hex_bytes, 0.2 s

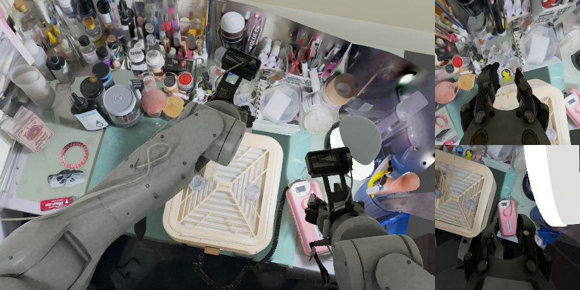R 194 872 176, -8 83 55, 99 0 15, 37. L 39 939 381, 21 82 53, 91 4 -42, 30. Camera 1027, 0 95 30, 100 0 0

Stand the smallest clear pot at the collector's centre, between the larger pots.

800800800800800800B0B82980683980B8197D6C12
